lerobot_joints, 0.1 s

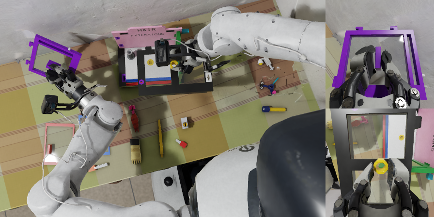R joints 44 -93 -56 -87 40 -27 19, 412 88 254, -1 53 -85, 98 -18 -12, 26. L joints 40 -31 -3 -91 -51 3 77, 507 477 204, 83 56 1, 37 -56 75, 11. Camera 209 171 1185, 8 -1 -100, -25 -97 -1
{"right_j1.pos": 44.4, "right_j2.pos": -92.6, "right_j3.pos": -55.7, "right_j4.pos": -86.7, "right_j5.pos": 39.6, "right_j6.pos": -27.1, "right_j7.pos": 18.9, "right_grip.pos": 21, "left_j1.pos": 39.6, "left_j2.pos": -31.5, "left_j3.pos": -3.1, "left_j4.pos": -90.8, "left_j5.pos": -51.0, "left_j6.pos": 3.1, "left_j7.pos": 77.3, "left_grip.pos": 9}

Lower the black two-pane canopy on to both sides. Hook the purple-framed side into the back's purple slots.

{"right_j1.pos": 40.9, "right_j2.pos": -95.1, "right_j3.pos": -55.1, "right_j4.pos": -76.8, "right_j5.pos": 41.9, "right_j6.pos": -30.5, "right_j7.pos": 23.0, "right_grip.pos": 0, "left_j1.pos": 42.8, "left_j2.pos": -30.7, "left_j3.pos": -10.1, "left_j4.pos": -90.9, "left_j5.pos": -53.9, "left_j6.pos": -7.3, "left_j7.pos": 74.3, "left_grip.pos": 0}
